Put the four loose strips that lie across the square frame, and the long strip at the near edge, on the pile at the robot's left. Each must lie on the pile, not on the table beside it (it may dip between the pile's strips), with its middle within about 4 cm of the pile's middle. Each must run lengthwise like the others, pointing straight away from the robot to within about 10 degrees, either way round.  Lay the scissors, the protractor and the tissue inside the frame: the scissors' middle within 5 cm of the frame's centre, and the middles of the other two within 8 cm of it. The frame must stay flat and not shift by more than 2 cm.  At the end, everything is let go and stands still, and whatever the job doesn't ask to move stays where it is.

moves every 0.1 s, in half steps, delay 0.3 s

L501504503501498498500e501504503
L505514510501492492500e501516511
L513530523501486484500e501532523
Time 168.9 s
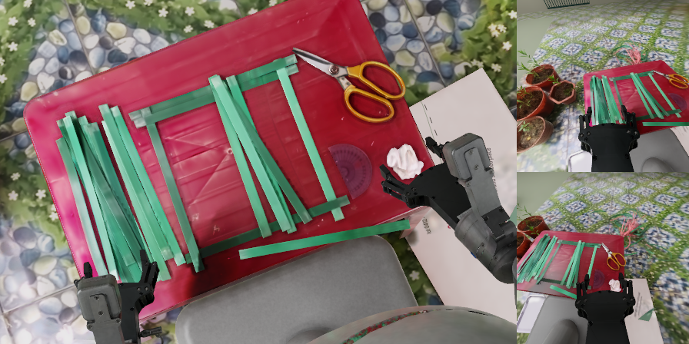C581 R551744296457558569585501553071e617673186 L450744258479555581597502523070e477678133

L525546538502482475500e502548537
L542560552501478466500e502560549
L561572563498478463500e500570563
L585578573494480460500e497574579
L610580579489486458500e493574590
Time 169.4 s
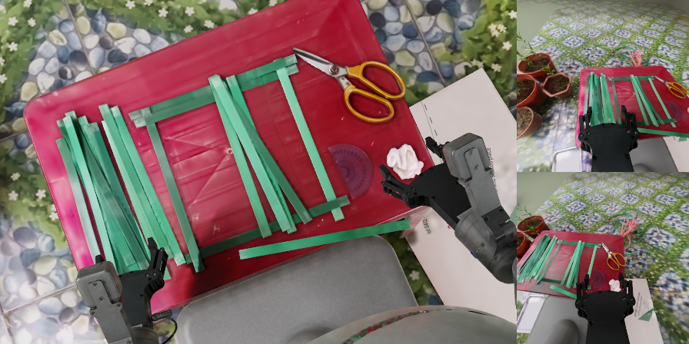C581 R551744296457558569585501553071e617673186 L453751263478558579593488534070e477685138

L634576583482494460500e490572604
L648570580478502465500e488566616
L656560569474510472500e486556624
L652552551468516483500e482544629
L635544537467522493500e481532633
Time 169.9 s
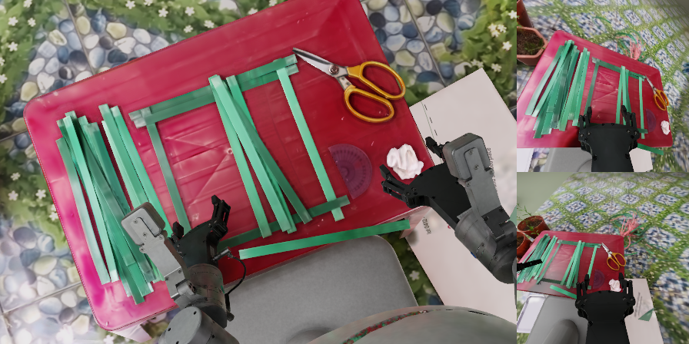C581 R551744296457558569585501553071e617673186 L475770278488571570579464550070e476701156

L609538522468526502500e479518630
L575532510469528511500e480506622
L544526502471526518500e483496614
L515520501473524523500e484490604
L491516501477520526500e486484590
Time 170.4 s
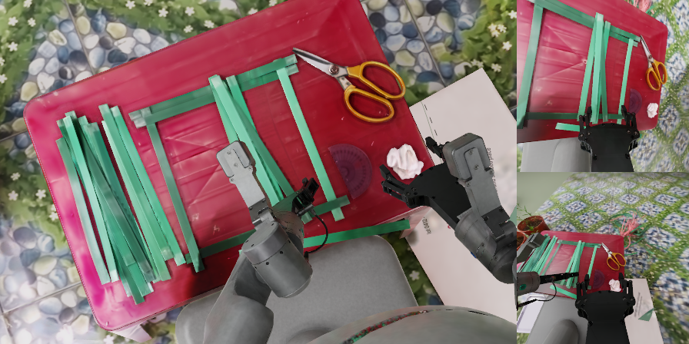C581 R551744296457558569585501553071e617673186 L512786287508590542582470550070e471710190

L477510505483516524500e490484573
L477504505489512520500e492486550
L484502503494506513500e494490530
L494500504e497496514
hold
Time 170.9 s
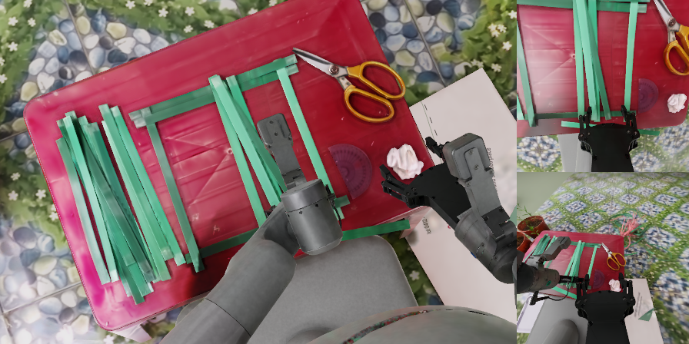C581 R551744296457558569585501553071e617673186 L514791285496598521592496539070e468708211

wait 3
L499504497
L497510495
L499508496
L497510495
L499514496
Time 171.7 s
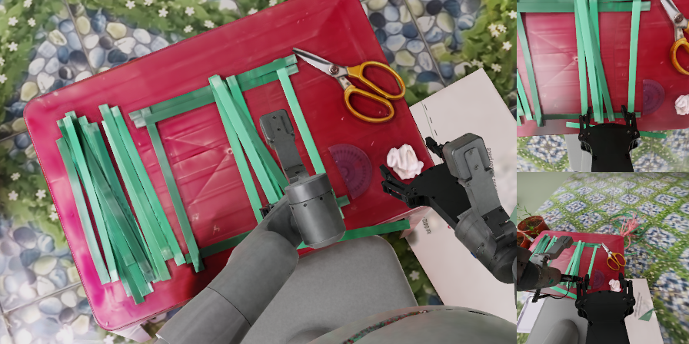C581 R551744296457558569585501553071e617673186 L513791286492598519593500537070e468707215

L499512496
L499510496e491496508
L503512497e490496509
L496510501
L497506501
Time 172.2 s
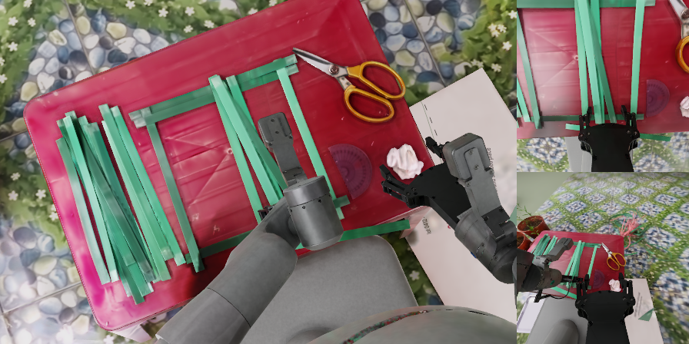C581 R551744296457558569585501553071e617673186 L512793285492598519593500537070e467707215

L499504502
L500506500
L502506501
L500506500
L500506500e492496510
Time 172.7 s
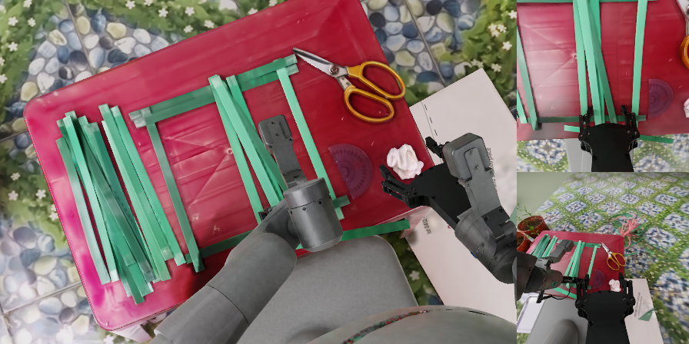C581 R551744296457558569585501553071e617673186 L512795285492598519593501537070e467706217

L499506502e492494510
L497506501
L498508499
L500500500
hold
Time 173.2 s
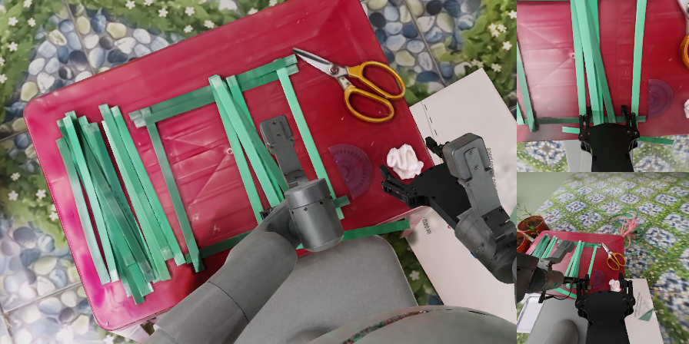C581 R551744296457558569585501553071e617673186 L513796285492598519593500537071e466706218

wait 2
L501502498500500500487
L500500500500500500487
L500500500500500500478
L499502497500500500484
L499502497500500500490
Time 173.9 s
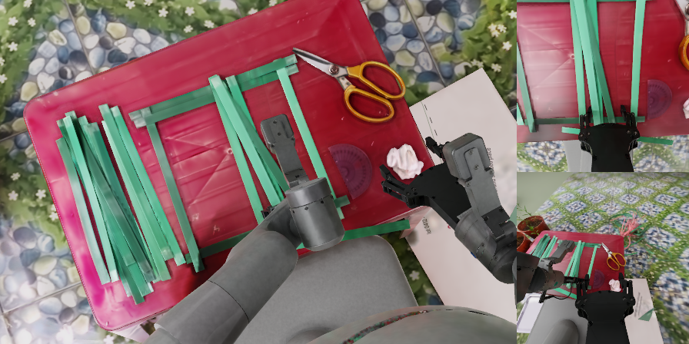C581 R551744296457558569585501553071e617673186 L513796286492598520593500537064e466706218

L499500497
hold
hold
hold
L503502499500500500488
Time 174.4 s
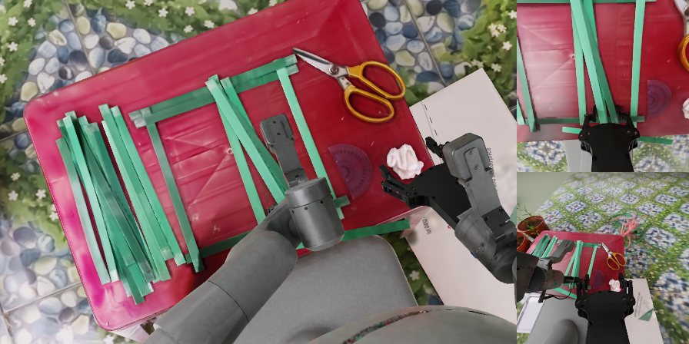C581 R551744296457558569585501553071e617673186 L513796286492598520593500537046e466706218

L500502500500500500488
L500502500500500500481
L500504500500500500487
L502504501500500500484
L500504500500500500490e494494513
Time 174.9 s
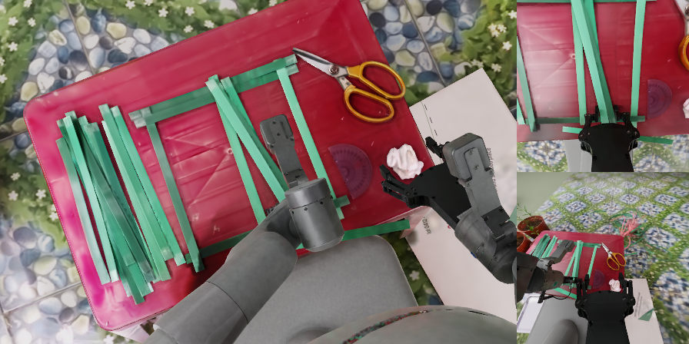C581 R551744296457558569585501553071e617673186 L513796285492598520593500537034e466706218

L500504500500500500486e492494512
L495502503500502500489
L496502501499500502492
L496502501499500502492
L496502501500500500492
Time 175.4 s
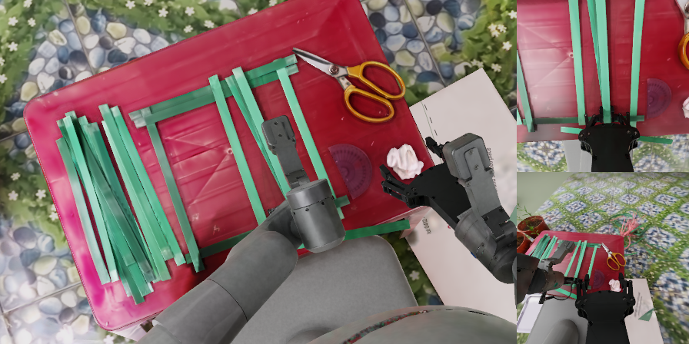C581 R551744296457558569585501553071e617673186 L513796285493598520593500537016e466705219

L496502501
L496502501
L496502501
L496502501
L496502501
